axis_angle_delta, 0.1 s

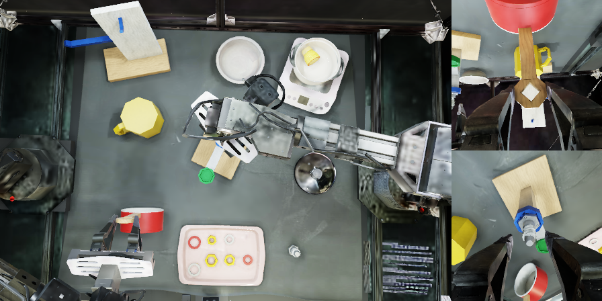R 91 -16 181, 1 2 -100, -71 -71 -2, 36. L -92 182 190, 65 1 -76, -1 100 1, 36. Camera 3 -17 860, 9 -1 -100, 3 -100 1

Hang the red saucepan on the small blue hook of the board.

right position: 0.0 0.0 0.0; rotation: -0.55 0.84 -0.06 0.1; gripper: 3.6
left position: 0.0 0.0 0.0; rotation: 0.87 -0.29 -0.40 0.1; gripper: 0.0
